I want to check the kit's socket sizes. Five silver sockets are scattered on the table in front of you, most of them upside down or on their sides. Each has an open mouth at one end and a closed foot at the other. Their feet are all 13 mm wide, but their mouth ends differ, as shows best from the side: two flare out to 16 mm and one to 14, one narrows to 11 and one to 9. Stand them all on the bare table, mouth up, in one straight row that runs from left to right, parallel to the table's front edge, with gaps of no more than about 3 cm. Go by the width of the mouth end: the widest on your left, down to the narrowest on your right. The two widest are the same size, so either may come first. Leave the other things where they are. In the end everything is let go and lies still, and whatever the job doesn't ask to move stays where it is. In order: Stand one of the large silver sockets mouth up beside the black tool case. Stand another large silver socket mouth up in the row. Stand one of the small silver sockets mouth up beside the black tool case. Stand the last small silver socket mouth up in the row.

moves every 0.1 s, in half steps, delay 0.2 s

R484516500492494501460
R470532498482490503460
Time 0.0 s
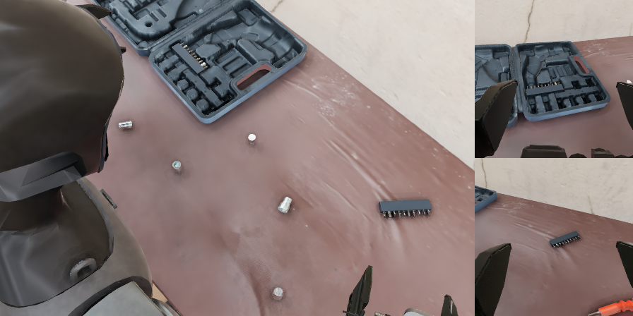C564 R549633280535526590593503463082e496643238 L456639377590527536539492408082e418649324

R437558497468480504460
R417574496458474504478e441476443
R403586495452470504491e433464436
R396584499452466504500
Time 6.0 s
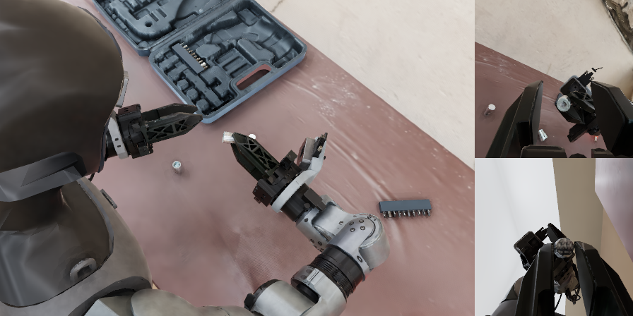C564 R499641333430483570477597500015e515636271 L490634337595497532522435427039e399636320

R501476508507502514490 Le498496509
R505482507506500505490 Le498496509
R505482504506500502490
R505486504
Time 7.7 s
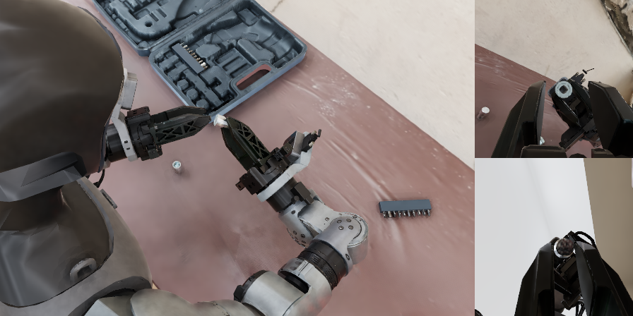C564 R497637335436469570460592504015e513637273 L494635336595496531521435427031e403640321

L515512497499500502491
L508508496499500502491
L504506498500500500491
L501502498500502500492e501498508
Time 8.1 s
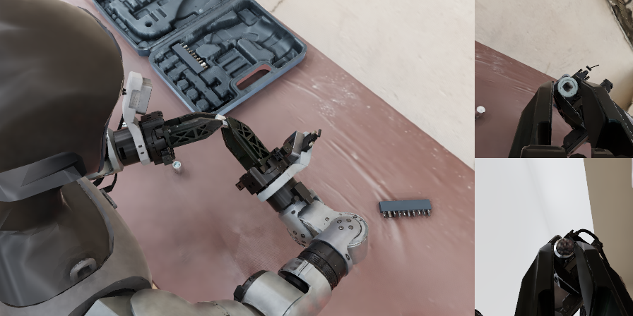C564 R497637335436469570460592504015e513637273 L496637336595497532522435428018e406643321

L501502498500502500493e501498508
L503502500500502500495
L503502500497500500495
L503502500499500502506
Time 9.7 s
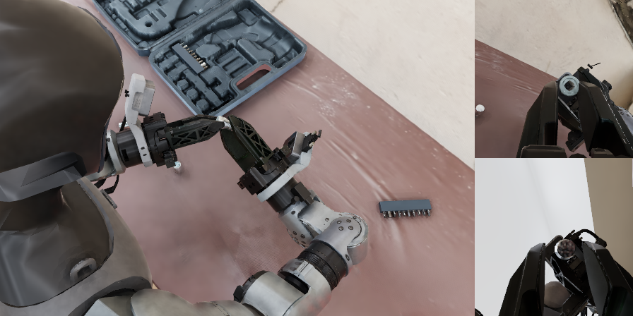C564 R497637335436469570460592504027e513637273 L497637336595498531522435427015e406643321

hold
R506502499 L493496502
R511504499 L486494501
R525514498498502493500 L471488504500502503490
R538522495495504488500 L459484505501504506490
R544534487491510464500 L450494510506508518490
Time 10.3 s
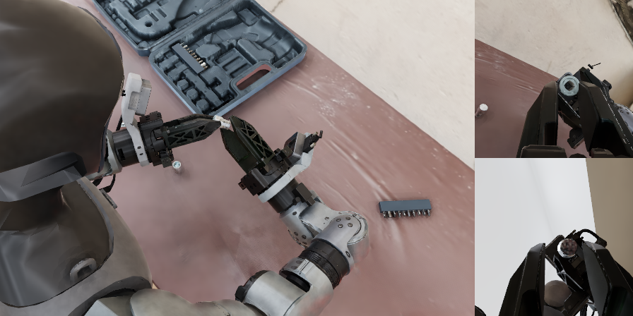C564 R498637335436468570460591505027e514637273 L495637336595498531523436427015e404640322

R545540480488516446500 L447504513509510526490
R543540473488522427500 L450520516513512534490
R543530473490524419500e502508416 L456528518515514538490
R542526472491526411500e496506411 L465538520516514540490e502404554
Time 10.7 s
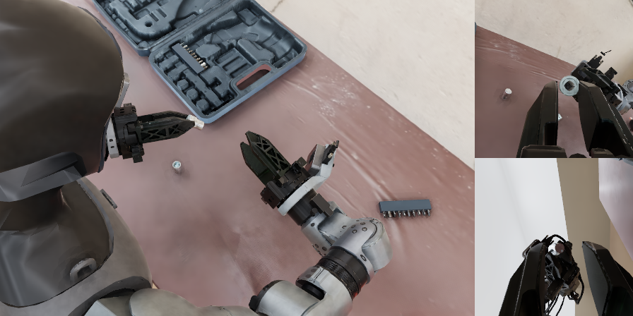C564 R504645332435489575482598499027e517635268 L485639337596512525528443423015e396627327

R534524471491524411500 L472542521516514540490
R520524473492522415500 L475550524518512541490
R533526470492526410500 L474556525518512544490
R533530470490526409500 L476562522518514547490
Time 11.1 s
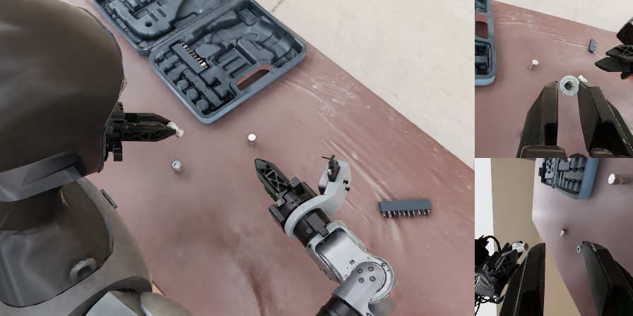C564 R510654325450528582533594488027e515637254 L478647338592536517532459415015e395610336

R538536470487528406500 L478564523518514547490
R539538472487528406500 L479566522520512548490
R538540477487528406500 L478568520519512549490
R534540487488526409500 L477570515516510550490
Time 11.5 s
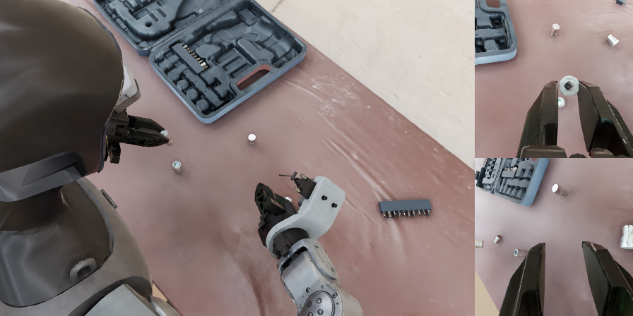C564 R513661319484553583573563474027e507640243 L475657341581558513531477408015e401604343

R532538496488524409500 L470576508512508554490
R524528502491520427500 L464572493505508551490
R517518504492514444500 L462562492503508544490
R512508502494508469500 L471540497501502530490
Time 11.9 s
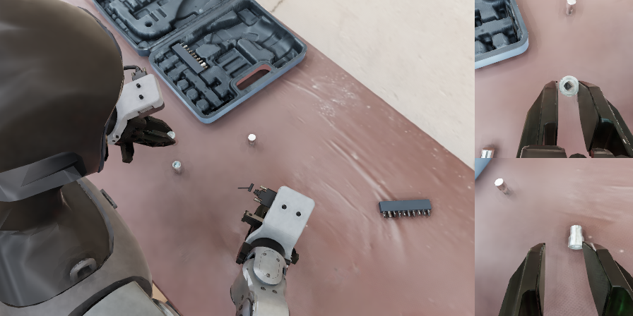C564 R517670317525558578589518459027e498643238 L475665343567573515526495404015e405608347

R508506496494504485500 L485520503501500514490
R505502497499502494500 L489510504499498507490
R504502495 L493504505
R504502495 L498500509
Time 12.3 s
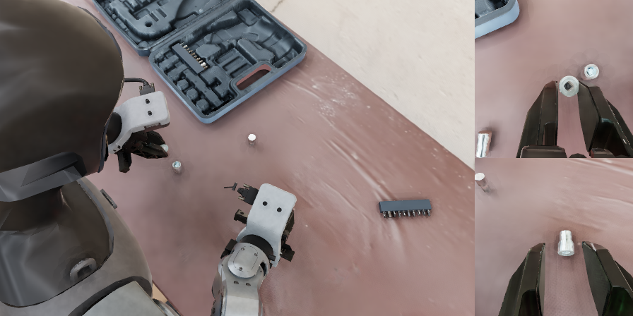C564 R519671318537554576589501455027e496644239 L471672342556582513524499403015e407614348

R502504494 L498500509
R504502495 L501498508
R503502497 L502498504
hold
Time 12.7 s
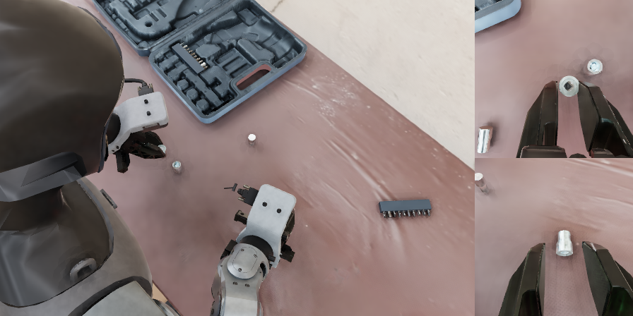C564 R519671318538553575589501454027e495644239 L471672342555582513524500403015e407613348

hold
hold
hold
R505516509498504499500 L500510503
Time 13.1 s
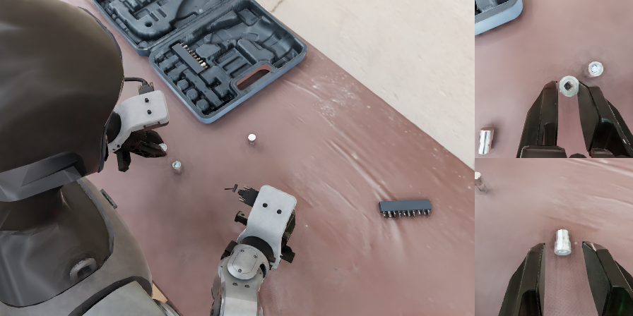C564 R519671317539553575589500454027e495644239 L471671342555582513524499403015e407614348

R512532520498506499500 L501520506
R512538523 L499524504
R509536520 L499524504
R506526515 L500516500
R503516513 L500512500
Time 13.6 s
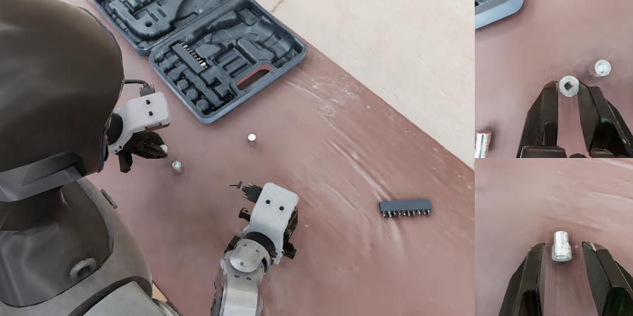C564 R521676320541554573587499452027e495645242 L471674343555582513525499403015e407616347

R501506508 L501506498
R498502506
R497502503
R496502502
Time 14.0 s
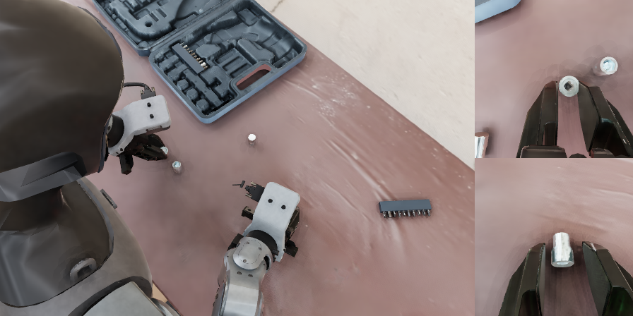C564 R522679321542553574587499451027e495646243 L471676343555583513525499403015e407617347

R496502502
R496502502
R496502502
hold
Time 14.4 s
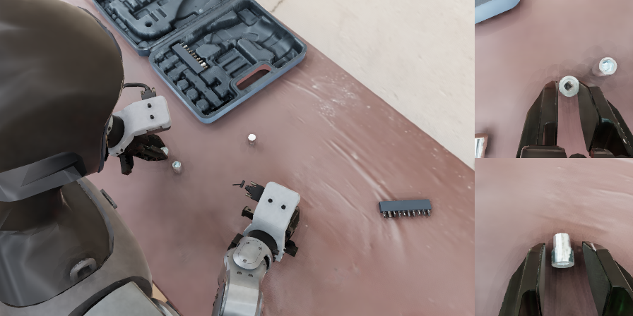C564 R522679322542553574587499451027e495646243 L471676343555582514525499403015e407618347

hold
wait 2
R500502500499500502472 L498500499502500501514
R500502500499502502472 L498500499502500501514
R503502497499502502485 L498500499500500500510
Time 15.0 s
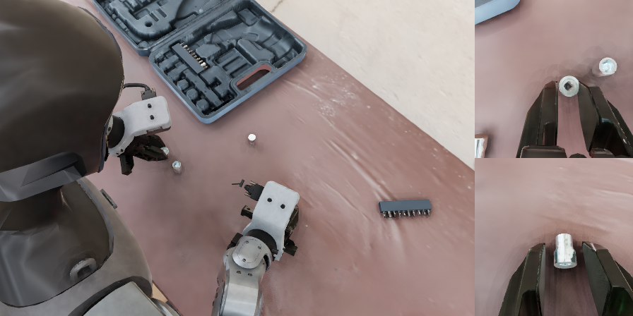C564 R522679322541553574588500452021e495646244 L471676343555582514525500403016e407618347

R503502497500502500485
R503500497498500499485
R503500497 L502498504
hold
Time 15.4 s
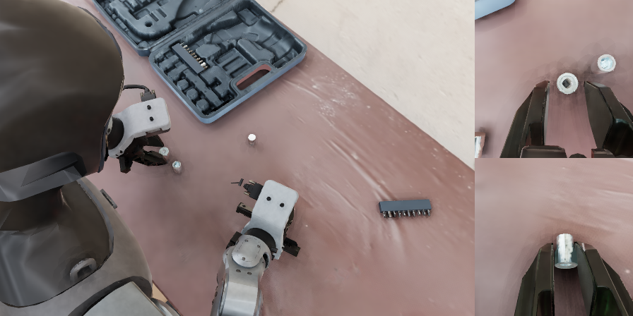C564 R521679322541553574588500452015e495646244 L471677343555583514525499403028e407618347

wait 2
R501494498 L499492502
R501488498 L497484500
R497474503503500500490 L494466498500502500500
R494460508507496498490 L494454495500502497500
R484446516516488487490 L499440502502506491500
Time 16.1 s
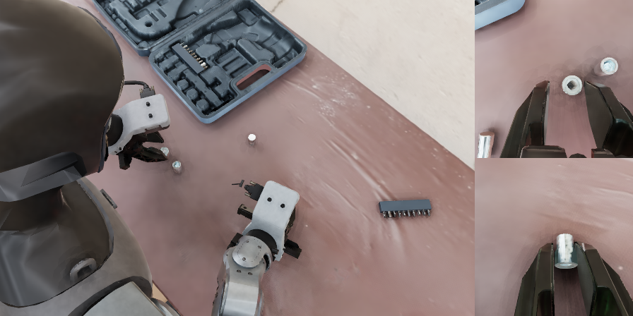C564 R522679321542555572587498452015e495646243 L471674344555582515524502403028e407614348

R478442520522478480490 L506432505502510486500
R467440527531468469490 L521426518504514480500
R462438533536460463490 L528424526502508476500
R455444535537456458490 L519442534496502483500
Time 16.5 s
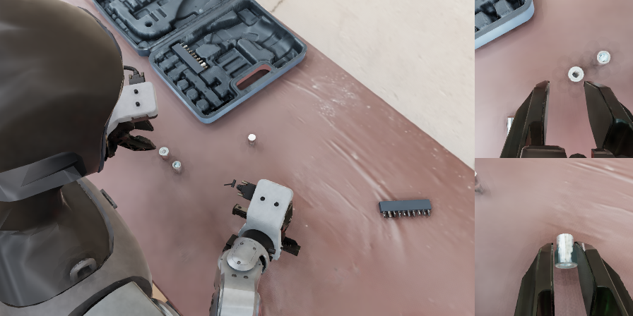C564 R520673321540548578591493458015e497644241 L469665346556581515516507401028e411595349

R451448534537454455490 L505462541495504496500
R445454532536450454490 L493490552492504509500
R443456531535448451490 L498498561492504509500
R440462531534446450490 L513502568494504508500e484548523
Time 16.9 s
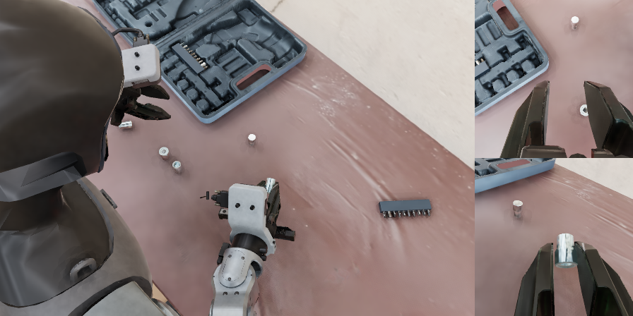C564 R513665327525521594595473481015e500642239 L475652352567574510507507401028e414584345

R437466528532444449490 L523504572495506503500e482574534
R435474524528444448490 L520510569495506506500
R435478521526444447490e527502543 L509516570497506513500
R435484521523442444490 L507506558499504510500
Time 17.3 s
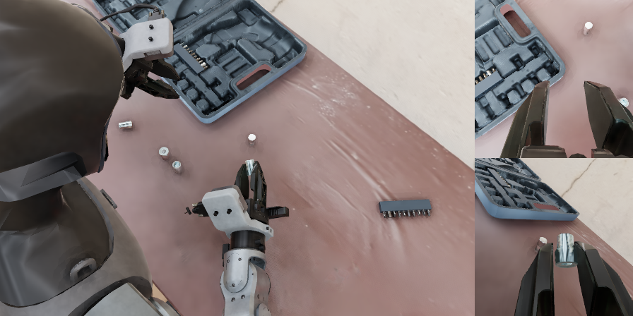C564 R505660332498501600584446502015e505641243 L479653362566575501501500400028e412593349

R435486521523442441490 L503498547501502508500
R436492520522442440490 L497498529501500506500
R433496517520442439490 L499498517
R436500517518444437490 L498498512
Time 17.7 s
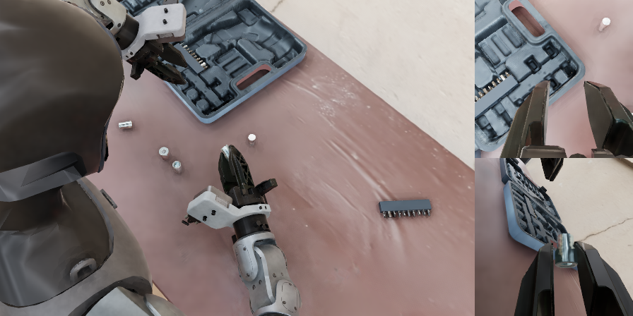C564 R497657336469495595560421515015e510640251 L481654368563577498498499400028e413603352

R439502517518444434490 L502496507
R442506517515446432490 L503496505
R442510517515448429490 L503494505
R445514516515450426490 L503494505
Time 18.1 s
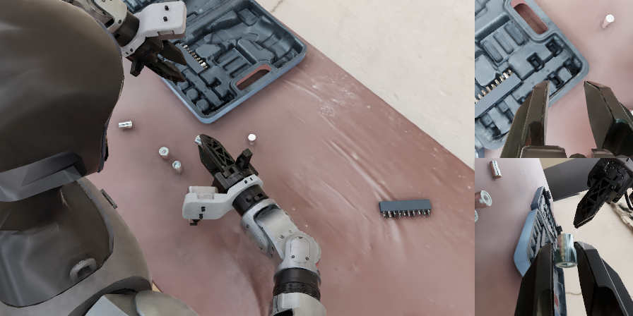C564 R487657340439504579517403518015e516637263 L480655369562578497497498400028e413603353

R446514518514452423490 L503496503
R451516519515454419490
R451518521517456418490
R455522522516458415490
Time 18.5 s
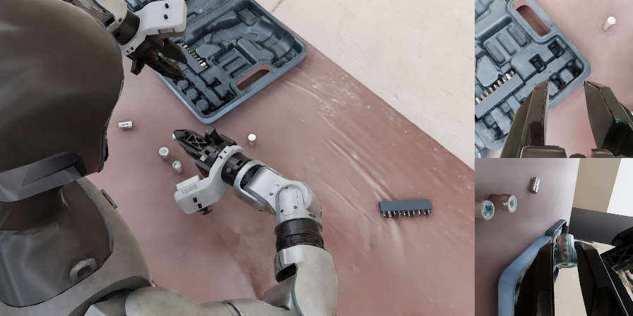C564 R476660344425534557462408506015e518630276 L480654369563578498498499400028e413604353

R461526522518460413490
R465528520519464412490
R471532520522466409490
R480534517522470409490
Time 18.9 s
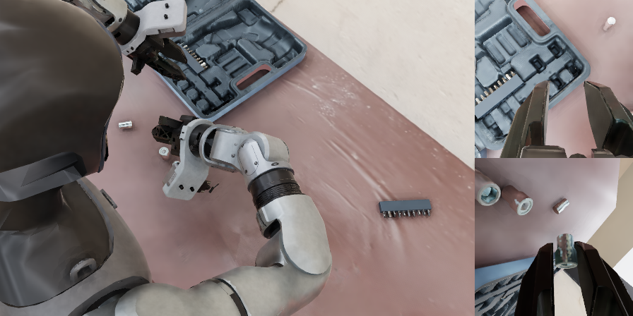C564 R469664347436562546426434486015e516625286 L480654369563578498498499400028e413604353

R486534517523472410490
R498528512518480429490
R508520509515486445490
R514508509508494468490
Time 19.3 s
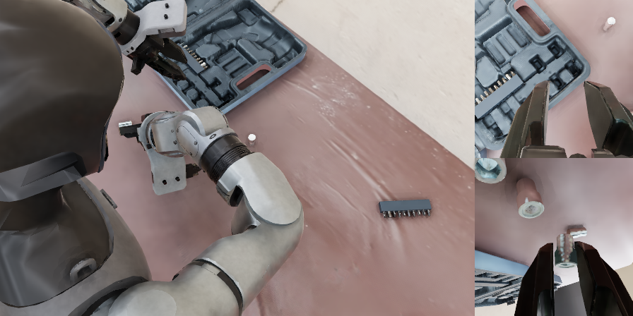C564 R463670349465582545409480464015e509621296 L481654369563578498498499400028e413604353

R509500508506498484490
R506494508504500493490
R505492507
R502492507
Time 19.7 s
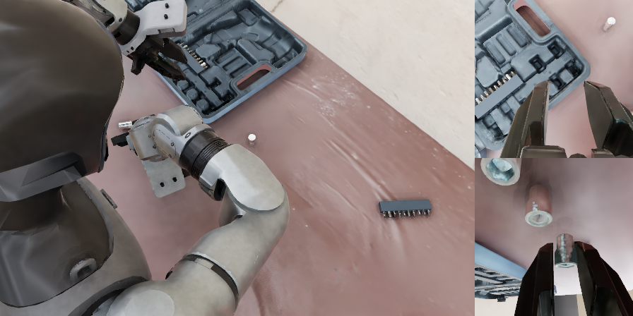C564 R464673349477585547408497460015e506620299 L481654369563578498498499400028e413604353

R501492506
R502494507
R502496507
R502498504
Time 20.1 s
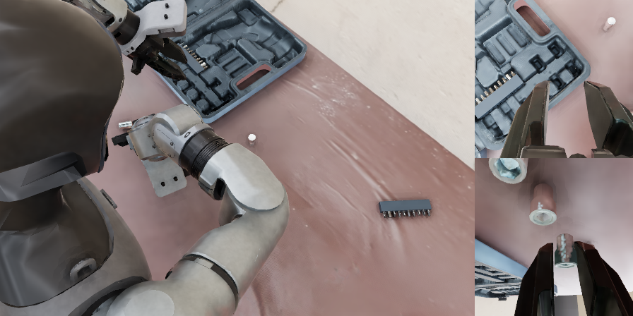C564 R464672350478585548408499460015e506620299 L481654369563578498498499400028e413604353

hold
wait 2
R500510500
R500522500
R502530501
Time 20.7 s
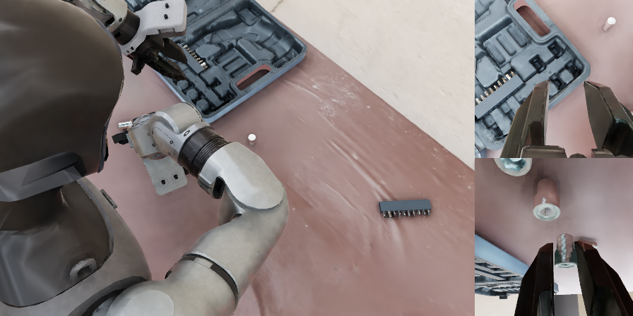C564 R465672350479585548408500460015e506620299 L481654369563578498498499400028e413604353

R500530500
R501522498
R501516498
R500508497
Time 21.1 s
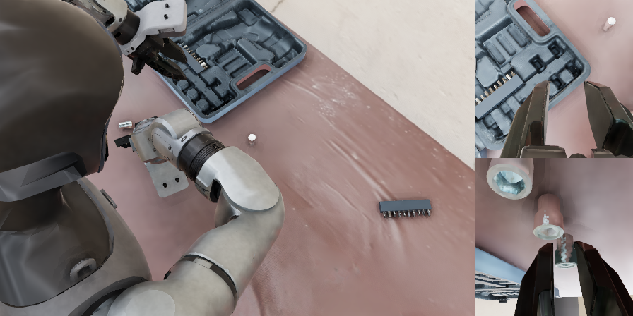C564 R465676351479585549408500460015e505621299 L481654369563578498498499400028e413604353

R501506498
R498504499
R498504499
R500504497
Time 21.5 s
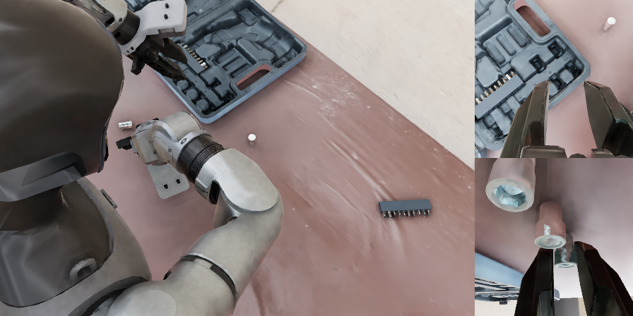C564 R465677351479585549408500460015e504622298 L481654369563578498498499400028e413604353

R500504497
hold
hold
hold
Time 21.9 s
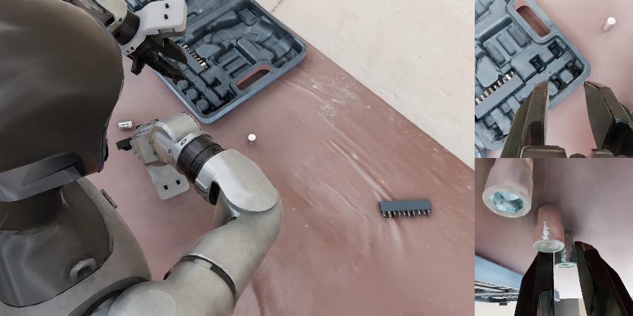C564 R465678351479585549408500460015e504622298 L481654369563578498498499400028e413604353

hold
R498500499499498502514
R498500499499498502513
R500500500500500500511
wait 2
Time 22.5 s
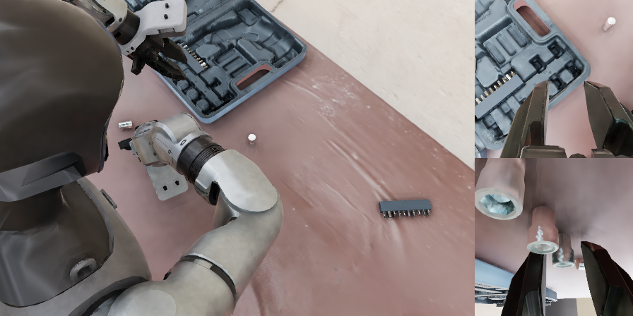C564 R464678350478585548409499459027e504622298 L481654369563578498498499400028e413604353

hold
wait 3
R500492500
R501486498
R504472493498502506500
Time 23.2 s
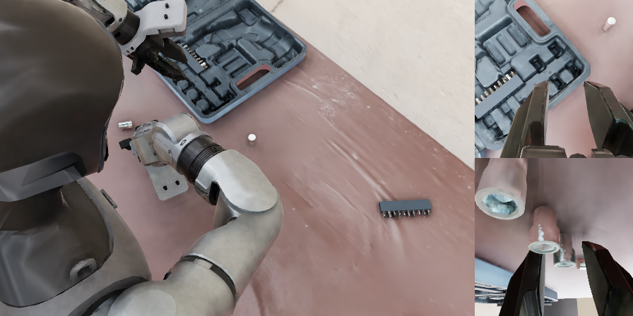C564 R465678350478585548408499460027e505622298 L481654369563578498498499400028e413604353

R506464487495504512500
R511454481492514535500 L517508488498506496500
R511450478488520552500 L535518474495512493500
R515450473484530572500 L560530456495524493500
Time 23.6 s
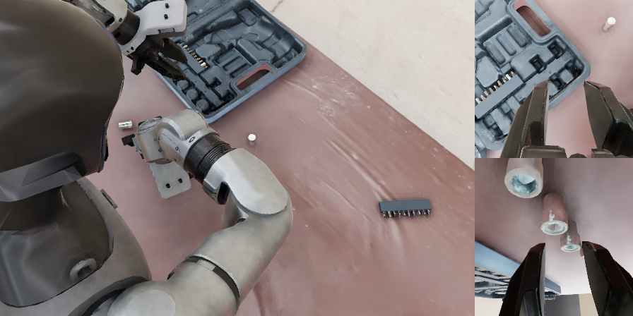C564 R467672349475584548407494463027e509622295 L482654369564577497497498400028e415606353

R512446473483536582500 L572538445495534496500
R516446474479540587500 L578550440500548503500
R519444477479540587500 L571564442508556509500
R524446478478542586500 L550568459513554513500
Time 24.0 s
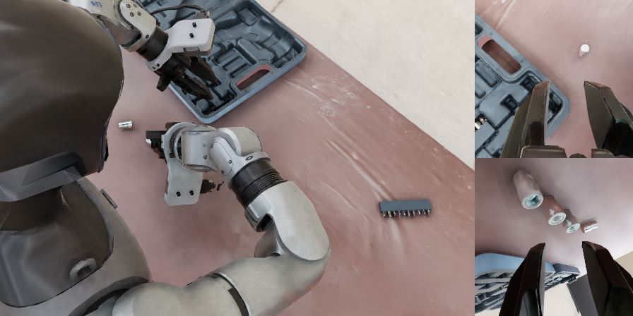C564 R472667344454576547411457484027e517624286 L494657360567572483481495402028e421614356

R528448476479544584500 L532568474517548514500
R531448479478544583500 L511544493512528510500
R535448480476544582500 L501522498508514506500
R536450478473542582500 L497506500503504503500
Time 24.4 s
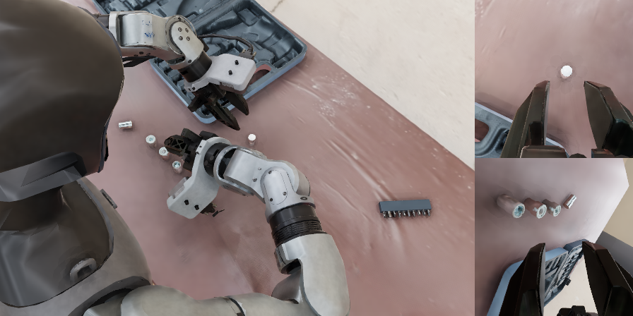C564 R479660338434553554447417517027e522628272 L504668352555577467451498413028e435622357

R538452477470540582500
R540454476470538579500
R542454475470538579500
R543456473470536579500
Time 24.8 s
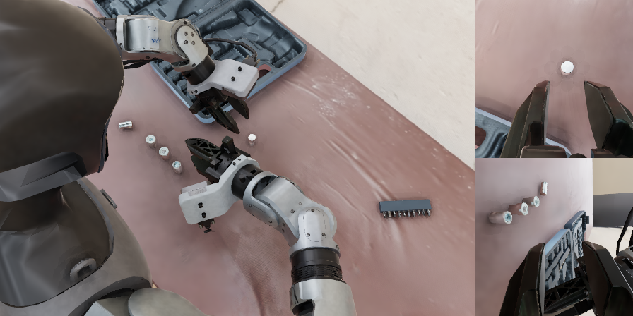C564 R485655334431534563490408539027e522629262 L504669353554578467450498413028e436622357

R545456475470534579500
R543456476470530579500
R543460473469528578500
R546462473470526579500
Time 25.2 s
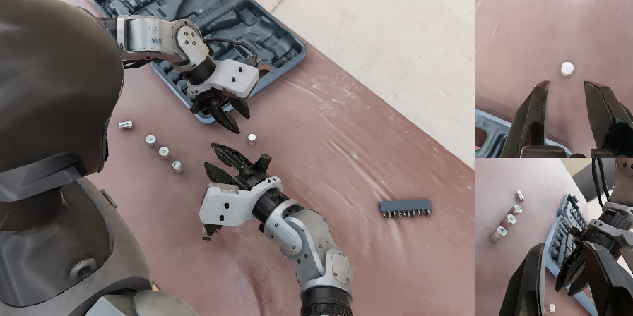C564 R494649329435515574544428553027e522628252 L504669352554578467450498414028e437622357

R547464472472524578500e490492455
R549466473473522579500e488492459
R550462474476520576500
R553462474480516574500
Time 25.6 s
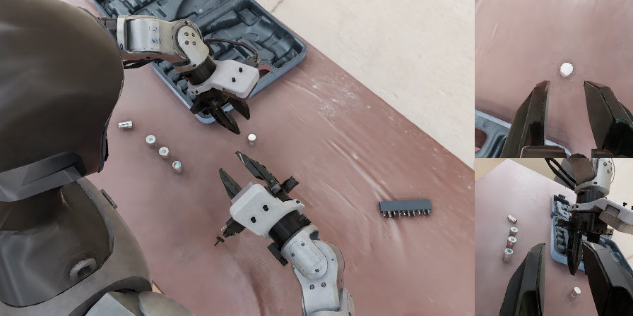C564 R500645324441504581574461556027e522626246 L504669352554578467449498414028e437622357

R551464473480514574500
R551468470483512574500
R551470470485510574500
R551470470489508572500
